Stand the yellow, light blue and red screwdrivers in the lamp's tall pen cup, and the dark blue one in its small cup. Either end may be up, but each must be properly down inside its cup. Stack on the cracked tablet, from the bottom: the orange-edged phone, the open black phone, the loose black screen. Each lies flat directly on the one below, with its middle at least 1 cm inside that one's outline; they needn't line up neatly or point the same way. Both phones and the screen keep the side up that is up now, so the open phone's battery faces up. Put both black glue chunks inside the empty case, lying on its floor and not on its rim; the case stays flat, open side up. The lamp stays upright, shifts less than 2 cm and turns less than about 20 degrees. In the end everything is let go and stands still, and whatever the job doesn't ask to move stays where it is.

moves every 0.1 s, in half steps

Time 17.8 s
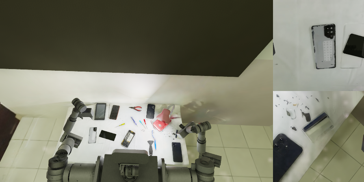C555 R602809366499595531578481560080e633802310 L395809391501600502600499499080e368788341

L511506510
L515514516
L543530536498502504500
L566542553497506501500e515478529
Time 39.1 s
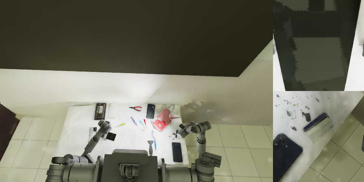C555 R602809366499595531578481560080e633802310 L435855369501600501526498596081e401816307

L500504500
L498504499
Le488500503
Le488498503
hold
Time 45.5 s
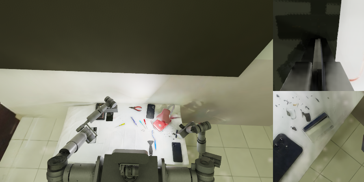C555 R602809366499595531578481560080e633802310 L441855424501600501600499503000e398779355

L500500500
hold
hold
hold
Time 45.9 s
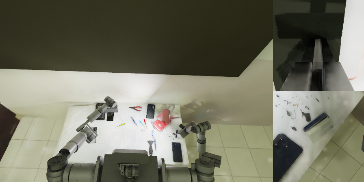C555 R602809366499595531578481560080e633802310 L441855424500600501600499503000e398779355

hold
L498484499502500501540
L495470497502502501540
L484480497501504498540
L476496495501504498540
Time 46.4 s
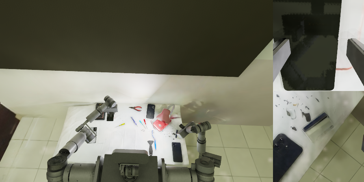C555 R602809366499595531578481560080e633802310 L440851423501600502600499501062e397779355

L482508496500502500529
L492516498500500500507
L498510499
L501504498
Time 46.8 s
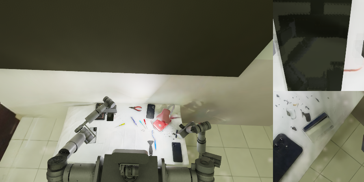C555 R602809366499595531578481560080e633802310 L439853423501600502600499500079e395781354

hold
hold
L493504501499498502500
L488510501498496504500
L493512501
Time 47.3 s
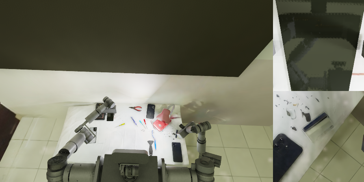C555 R602809366499595531578481560080e633802310 L437855423500600501600500502079e395781354

L498510499
L500506500
L500506500
hold
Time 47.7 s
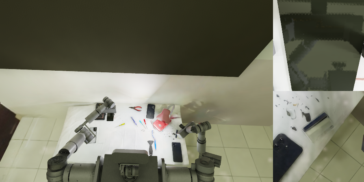C555 R602809366499595531578481560080e633802310 L436856423499600501600501502079e395781354

hold
hold
hold
L500500500500500500460
L500500500500500500460
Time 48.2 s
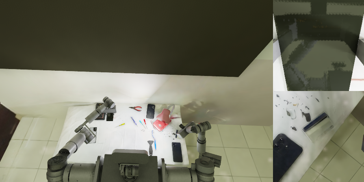C555 R602809366499595531578481560080e633802310 L436856423500600501600500502069e395781354

L500500500500500500460
L500500500500500500460
L500500500500500500460
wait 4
L500482500
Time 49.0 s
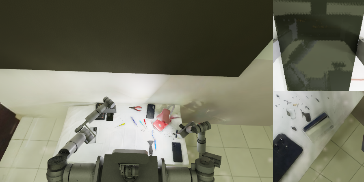C555 R602809366499595531578481560080e633802310 L436856423499600501600501502069e395780354

L500466500
L491444505
L483426508
L450448521
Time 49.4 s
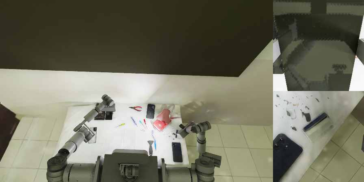C555 R602809366499595531578481560080e633802310 L434845423499600500600501501069e393778356

L424476531
L408490532500498500490
L408494532
L418500528
